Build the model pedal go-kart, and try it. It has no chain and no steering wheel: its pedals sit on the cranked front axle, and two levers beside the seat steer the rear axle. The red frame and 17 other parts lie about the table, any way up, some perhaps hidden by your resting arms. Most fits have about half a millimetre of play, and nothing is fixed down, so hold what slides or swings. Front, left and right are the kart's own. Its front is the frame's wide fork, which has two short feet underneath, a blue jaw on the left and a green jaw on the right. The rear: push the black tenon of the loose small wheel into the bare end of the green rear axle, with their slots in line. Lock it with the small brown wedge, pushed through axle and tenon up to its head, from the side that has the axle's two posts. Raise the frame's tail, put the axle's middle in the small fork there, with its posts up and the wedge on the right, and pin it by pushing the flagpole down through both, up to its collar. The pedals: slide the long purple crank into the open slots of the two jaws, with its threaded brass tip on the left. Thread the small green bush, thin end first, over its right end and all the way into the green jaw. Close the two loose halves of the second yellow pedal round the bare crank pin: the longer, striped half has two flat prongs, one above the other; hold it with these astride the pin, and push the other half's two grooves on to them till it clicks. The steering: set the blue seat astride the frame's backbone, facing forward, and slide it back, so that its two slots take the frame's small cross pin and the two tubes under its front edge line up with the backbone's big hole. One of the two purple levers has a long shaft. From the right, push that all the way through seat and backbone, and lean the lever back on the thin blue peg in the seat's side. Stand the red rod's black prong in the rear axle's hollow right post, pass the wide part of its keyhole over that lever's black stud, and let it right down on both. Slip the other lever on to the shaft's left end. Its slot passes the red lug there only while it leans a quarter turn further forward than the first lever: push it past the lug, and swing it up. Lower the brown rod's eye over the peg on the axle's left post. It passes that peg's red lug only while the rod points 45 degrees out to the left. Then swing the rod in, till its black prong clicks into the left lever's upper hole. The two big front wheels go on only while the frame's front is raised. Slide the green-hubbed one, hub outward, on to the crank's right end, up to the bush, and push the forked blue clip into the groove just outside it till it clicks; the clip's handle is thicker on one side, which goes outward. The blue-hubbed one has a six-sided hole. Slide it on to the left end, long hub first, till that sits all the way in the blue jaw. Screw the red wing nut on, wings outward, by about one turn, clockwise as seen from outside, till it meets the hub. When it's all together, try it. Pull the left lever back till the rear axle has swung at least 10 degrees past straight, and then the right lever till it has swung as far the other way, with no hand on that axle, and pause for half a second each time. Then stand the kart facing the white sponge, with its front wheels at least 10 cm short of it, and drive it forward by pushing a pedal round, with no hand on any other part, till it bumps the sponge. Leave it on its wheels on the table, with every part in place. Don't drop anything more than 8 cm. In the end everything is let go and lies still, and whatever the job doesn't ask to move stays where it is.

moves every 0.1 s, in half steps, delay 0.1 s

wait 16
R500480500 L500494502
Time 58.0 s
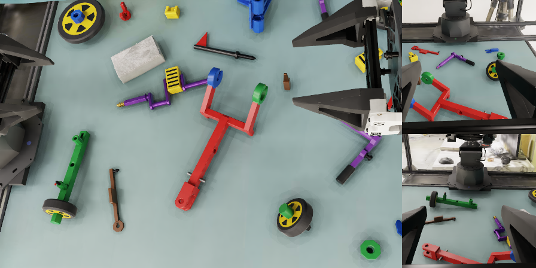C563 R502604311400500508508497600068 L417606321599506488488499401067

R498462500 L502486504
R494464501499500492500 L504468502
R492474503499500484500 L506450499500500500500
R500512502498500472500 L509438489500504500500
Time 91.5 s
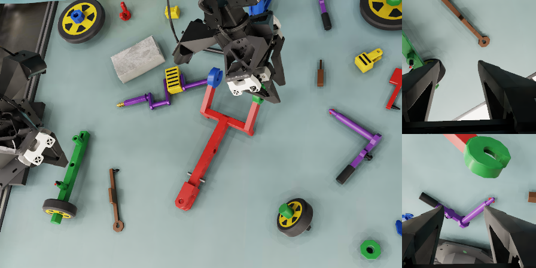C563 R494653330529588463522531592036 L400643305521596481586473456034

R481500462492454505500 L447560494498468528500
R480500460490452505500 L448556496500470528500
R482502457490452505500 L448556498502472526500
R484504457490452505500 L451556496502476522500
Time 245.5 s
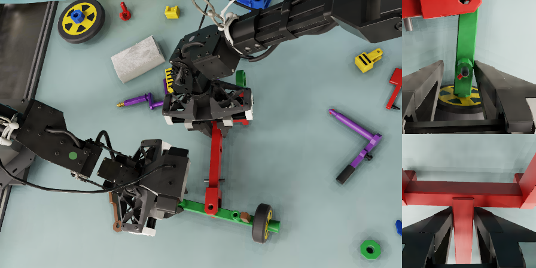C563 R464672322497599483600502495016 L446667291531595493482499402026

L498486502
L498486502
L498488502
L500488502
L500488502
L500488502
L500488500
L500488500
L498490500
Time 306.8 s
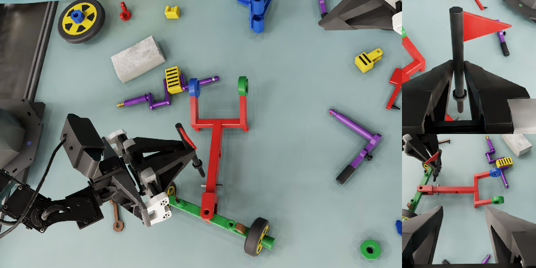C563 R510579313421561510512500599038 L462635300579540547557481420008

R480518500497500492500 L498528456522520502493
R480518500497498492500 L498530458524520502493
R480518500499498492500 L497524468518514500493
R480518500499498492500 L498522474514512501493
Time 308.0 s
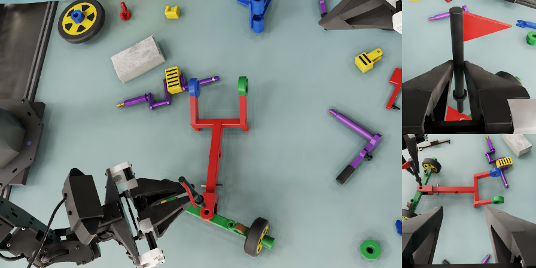C563 R510579313421561510512500599038 L461640287587532537540496409008

R480518496497498492500 L497516490508506501493
R480518496497498492500 L500514496508504501493
R480518496499498492500 L500512496506502501493
R480518496499498492500 L498512498506502501493
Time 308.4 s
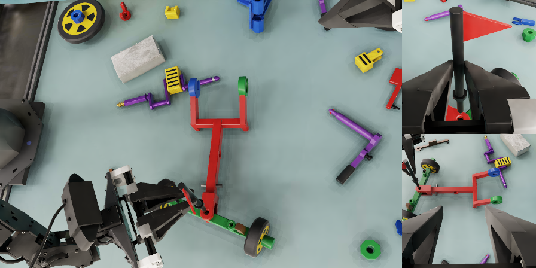C563 R510579314421561510513500599038 L460641286588531536538497408008

R480518496499496492500 L500512498506502501493
R480518496497496492500 L500512498506502501493
R480518498497498492500 L498512498506502501493
R480518500499498492500 L500510498
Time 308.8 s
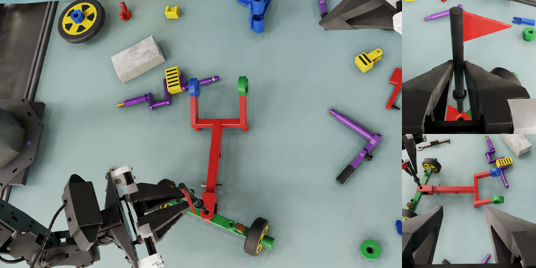C563 R510579313421561509512500599038 L460641286588531536538497408008

R480518500499498492500 L500510498
R480518500499498492500 L500510498
R480518500499498494500 L500510498
R480518500499498494500 L500510498
R480518500499500492500 L498510498
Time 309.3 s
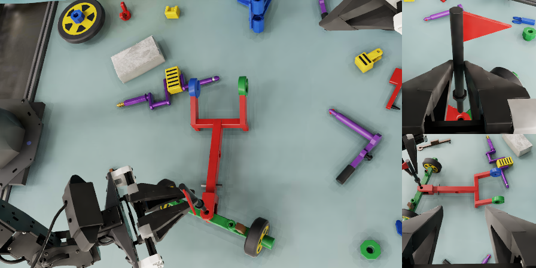C563 R510579313421561509512500599038 L461641286588531536538498408008

R480516500499500492500 L498506498
R480518500497498492500
R478518496497498492500
R478518498499498492500
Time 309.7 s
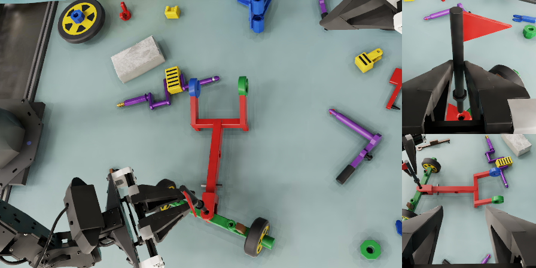C563 R510579313421561510512500599038 L460642285588530536538499407008

R478518500499498492500
R478518498499498492500
R478518498497498492500
R478518498499498492500
R478518498499498492500
R478518500499498492500 L500504500
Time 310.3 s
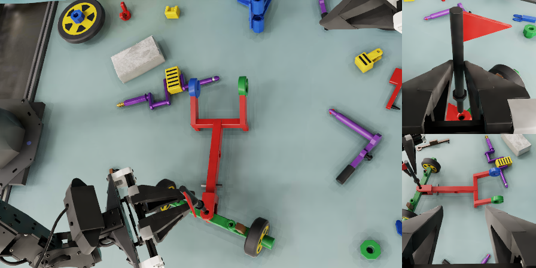C563 R510579313421561510513500599038 L460642285588530536538500407008

R478518498497498492500 L498508498500500498493
R478518498497498492500 L496510498
R478518498499498492500 L496510498500500496493
R478518500499498492500 L496510498497500494493
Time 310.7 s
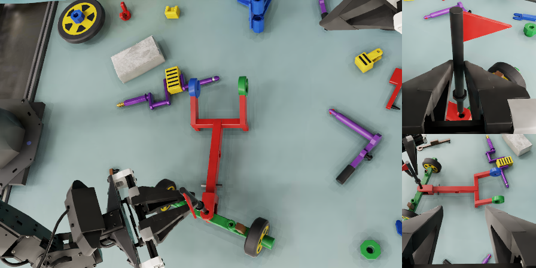C563 R510579313421561510513501599038 L460644285589529536537500407008

R478518498499498492500 L496508498
R478518498499498492500 L498504500
R478518498499498492500
R478518498497498492500
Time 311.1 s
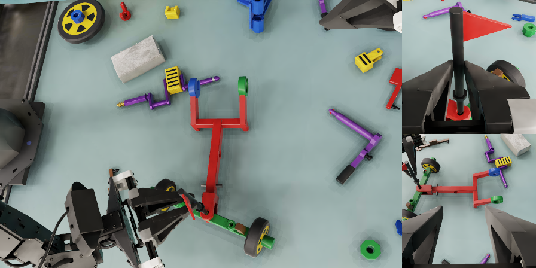C563 R510579314421561510513500599038 L459645285589528535537498407008

R478518498497498492500
R478518498499498492500
R478518498499498492500
R478518498499498492500
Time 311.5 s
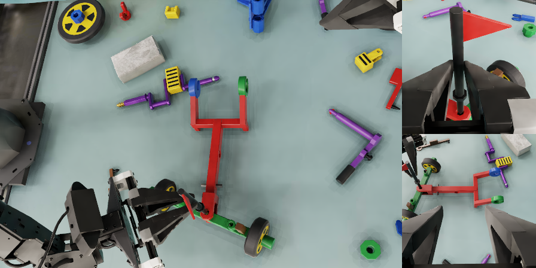C563 R510579313421561510513500599038 L459645285589528535537498407008

R478518498497498492500
R478518498497498492500
R478518498499498492500
R478518498499498492500
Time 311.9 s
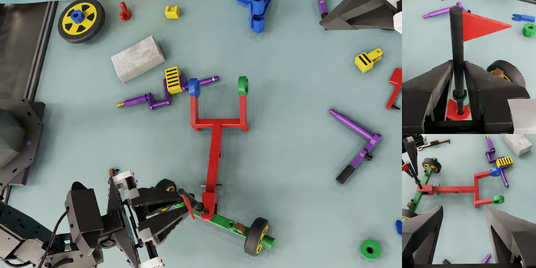C563 R510579313421561510513501599038 L459645285589528535537498407008

R478518498499498492500
R478518498497498492500
R478518498497498492500
R478518498499498492500
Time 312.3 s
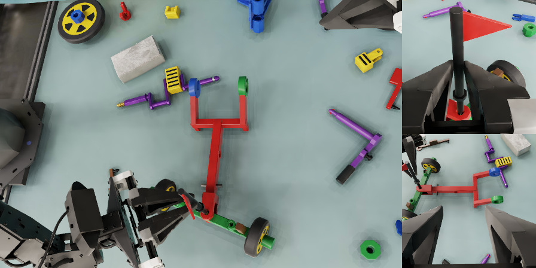C563 R510579313421561510513500599038 L459645285589528535538498407008

R478518498499498492500
R478518498499498492500
R478518498497498492500
R478518498497498492500
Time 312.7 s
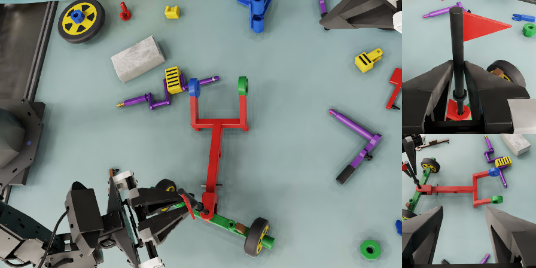C563 R510579313421561510513500599038 L459645285589528535538498407008

R478518498499498492500
R478518498499498492500
R478518498499498492500
R478518498497498492500
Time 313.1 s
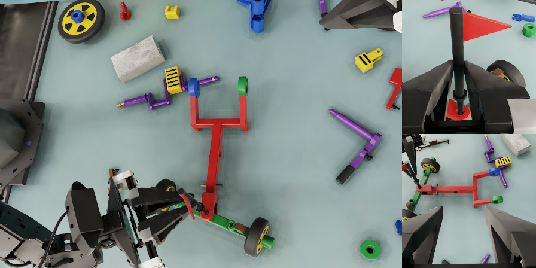C563 R510579314421561510513500599038 L459645285589528535538498407008

R478518498497498492500
R478518498499498492500
R478518500499498492500
R478518498499498492500
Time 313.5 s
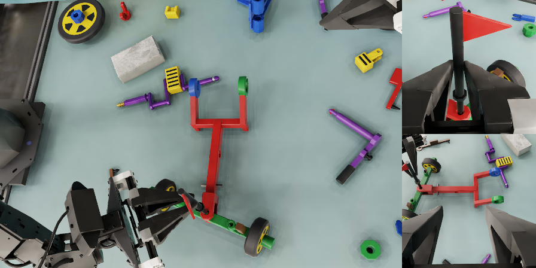C563 R510579313421561510513500599038 L459645285589528535538498407008

R478518498499498492500
R478518498499498492500 L500502500
R478518498497498492500 L498506498
R478518498497498492500 L500506500
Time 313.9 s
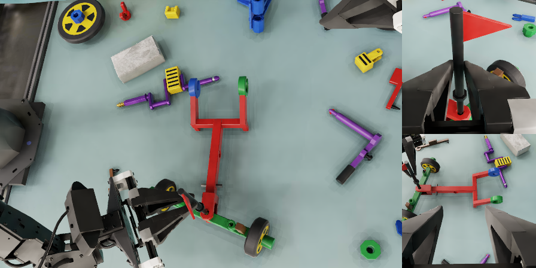C563 R510579314421561510513500599038 L459645285589528536538498407008

R478518498499498492500 L500508500
R478518498499498492500 L498508500
R478518498499498492500 L498510498
R478518498497498492500 L498508500
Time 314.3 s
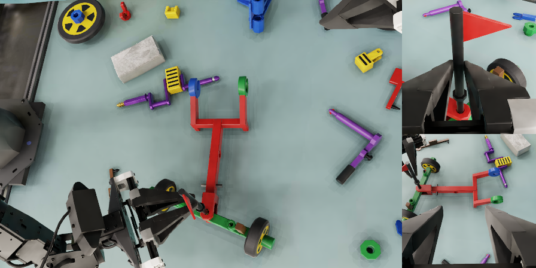C563 R510579314421561510513500599038 L459646285589528536538498407008

R478518498497498492500 L500508498
R478518498499498492500 L498506498
R478518498499498492500 L498508498
R478518500499498492500 L498506498
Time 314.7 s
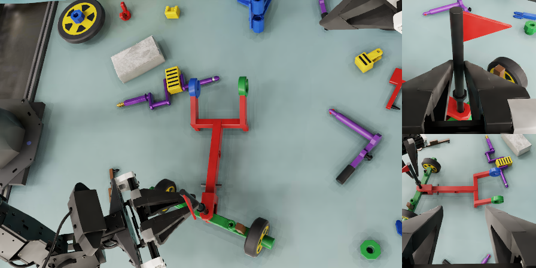C563 R510579313421561510513500599038 L459647285589528536538498407008

R478518498497498492500 L498508498
R478518498497498492500 L500508498
R478518498499498492500 L500508498
R478518500499498492500 L500508498
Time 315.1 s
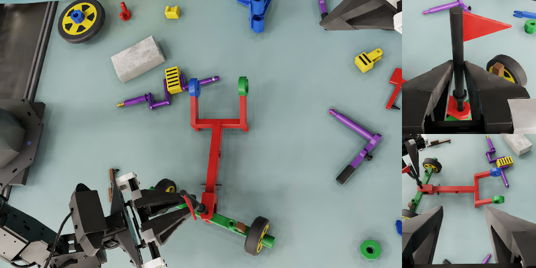C563 R510579313421561509512501599038 L459648285589528536538498407008

R478518500499498492500 L500508498
R478518498499498492500 L500508498
R478518498499498492500 L500506500
R478518500499498492500 L498504500
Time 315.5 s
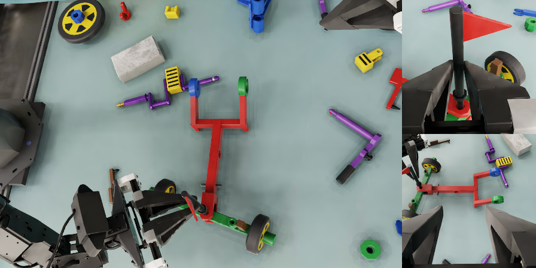C563 R510579313421561510513500599038 L459649285589528536538498407008

R478518498499498492500 L498504500
R478518498497498492500
R478518498499498492500
R478518498499498492500
R478518500499498492500
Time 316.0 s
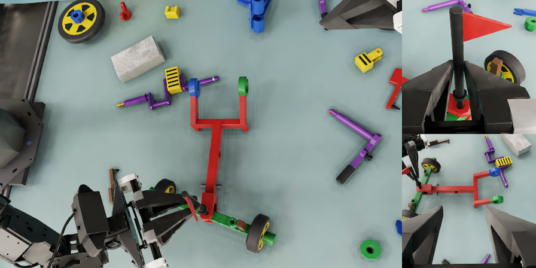C563 R510579313421561510513500599038 L459649285589528535538498407008

R478518498497498492500
R478518498497498492500
R478518498499498492500
R478518498499498492500
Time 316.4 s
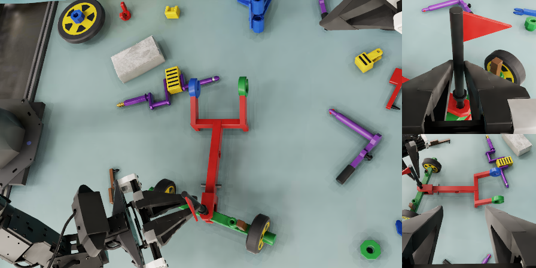C563 R510579313421561510512501599038 L459649285589528535538498407008

R478518498499498492500
R478518498499498492500
R478518498499498492500
R478518498497498492500
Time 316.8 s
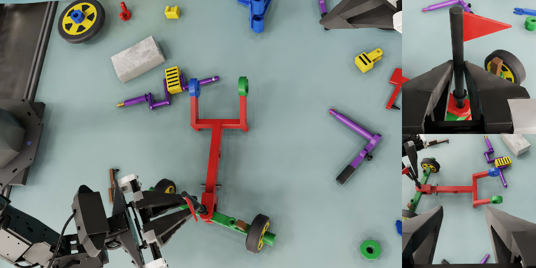C563 R510579314421561510513500599038 L459649285589528535537498407008

R478518496497498492500
R478518498497498492500
R478518498499498492500
R478518498499498492500
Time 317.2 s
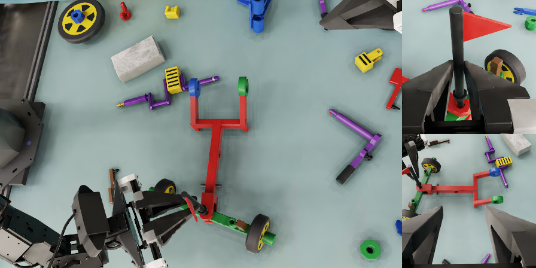C563 R510579313421561510513500599038 L459649285589528535537498407008

R478518498499498492500 L500506500
R478518498497498492500 L500512500
R478518498497498492500 L500516500
R478518498499498492500 L502516500
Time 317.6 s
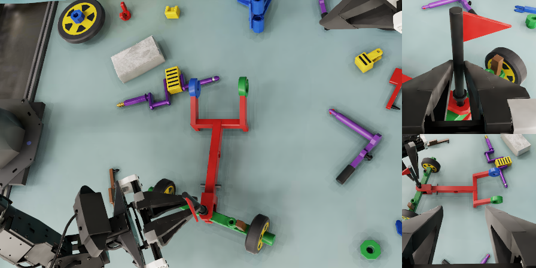C563 R510579313421561510513500599038 L459651285589528536538498407008

R478518498499498492500 L502514502
R478518500499498492500 L502514502
R478518498497498492500 L502514502498500498493
R478518498497498492500 L502512502
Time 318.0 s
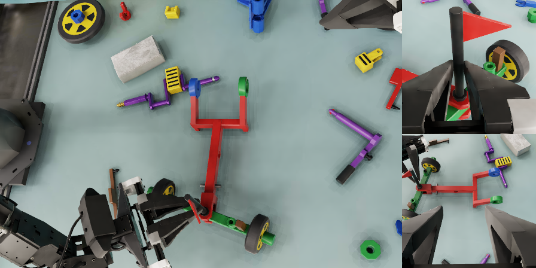C563 R510579313421561510513500599038 L459654285589528535538497407008

R478518498499498492500 L502508502
R478518500499498492500 L502508502
R478518498499498492500 L502508502
R478518498499498492500 L502508502
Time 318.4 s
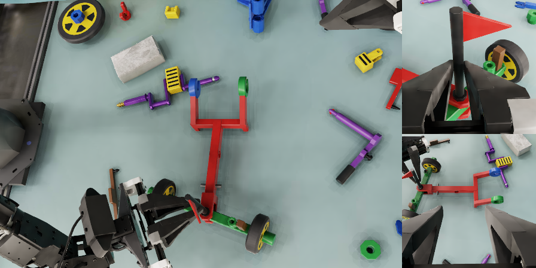C563 R510579313421561510513500599038 L459654285590527535538497407008

R478518498499498492500 L502508502
R478518498499498492500 L500508502
R478518498497498492500 L500506502
R478518498497498492500 L500508502
R478518498499498492500 L500508502
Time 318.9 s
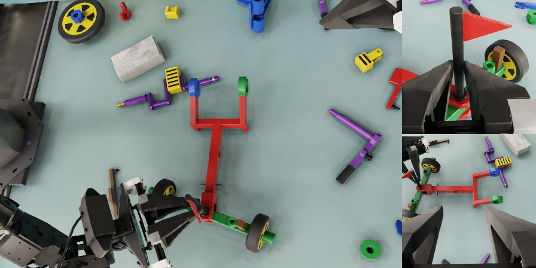C563 R510579313421561510513500599038 L459654285590527535538497407008

R478518498499498492500 L500506502
R478518498499498492500 L500506502
R478518498497498492500 L502506502
R478518498497498492500 L500506500
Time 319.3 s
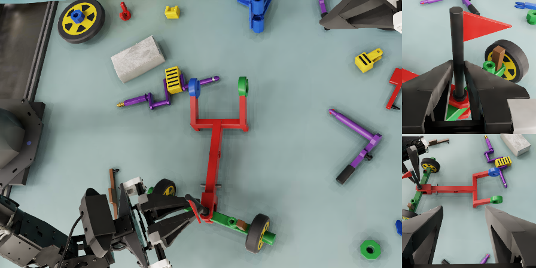C563 R510579313421561510513500599038 L459654285590527535537497407008

R478518498497498492500 L500506500
R478518498499498492500 L500506500
R478518500499498492500 L500506500
R478518500499498492500 L500506500
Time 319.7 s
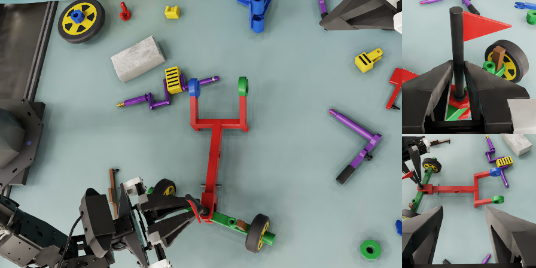C563 R510579313421561510512501599038 L459654285590527535537496407008

R478518500499498492500 L500506500
R478518500499498492500 L500508500
R478518498499498492500 L500508500
R478518498499498492500 L500510500
R478518500499498492500 L500512502
R478518498497498492500 L500510502
R478518498497498492500 L500512502
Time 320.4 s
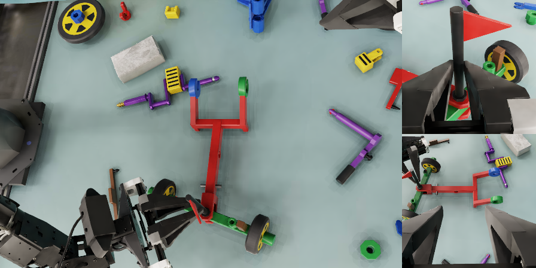C563 R510579313421561510512500599038 L459654285590527535537496407008

R478518500499498492500 L500510502
R478518500499498492500 L500510502
R478518500499498492500 L500510502
R478518500499498492500 L500510502
R478518500499498492500 L500510502
R478518500499498492500 L500510502
R478518500499500492500 L500510502
R478518500499500492500 L500510502
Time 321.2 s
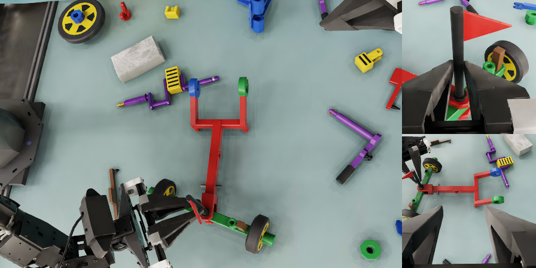C563 R510579313422562509512500599038 L459654285590526535537496407008

R484510499 L500510502
R486508495 L500510502
R488508495 L500510502
R488508495 L500510502
R488508495 L500510502
R488508495 L500510502
R488508495 L500510502
R488508495 L500510502
R488508495 L500510502
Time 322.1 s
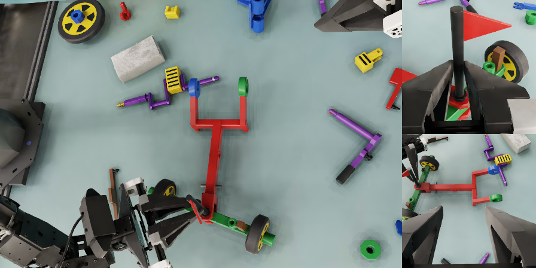C563 R509580314423563510513500599038 L459654285590526535537496407008

R490506497 L500510502
R494500499 L500510502
R496498498 L498510502
R496496498 L498510502
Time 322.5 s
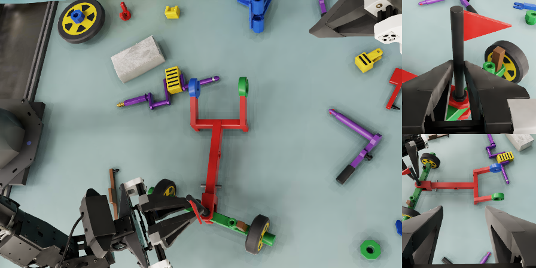C563 R508582313424564509512500599038 L459654285590526535537496407008

R496496498 L500510502
R498496500 L500510502
R498496500 L498510502
R498496498 L500510502
R498496498 L498510502
R498496500 L498510502
R498496500 L500510502
R498496500 L498510502
R498496500 L498510502
R498496500 L498510502
R498496500 L498510502
L500510504
L501510506498498504493
L502510504
L504510504
L504510500
L502510498
L502510498
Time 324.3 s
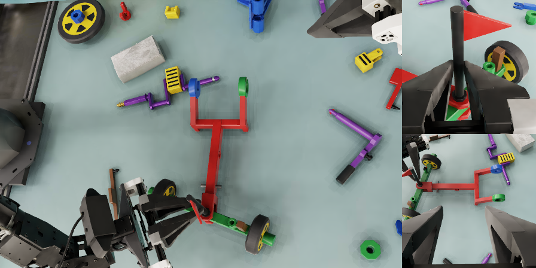C563 R508581313424564509512500599038 L459654285590527535537496407008

L500512498
L498510498
L496510498
L498510502
L496512504
L499514506
L501512508
L500514504
L500514500
L500514500
L500512500
L500512500
L500512500
L500512500
L500512500
L500512500
L500512500
L500512502
L500512502
L500512502
L500512502
L500512500
L500514502
L500512500
L500514500500498504514
L500514500500498504512
L496506498500500502508
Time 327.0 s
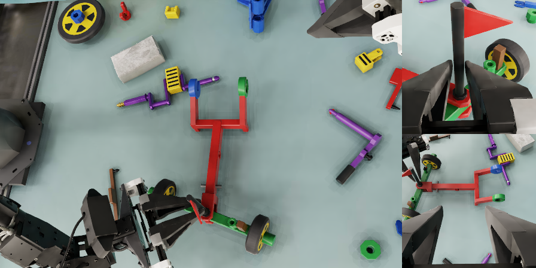C563 R508581313424564509512500599038 L459656285589528535537497407014

L494482495
L492478495
L489472493
L485468491497500494500
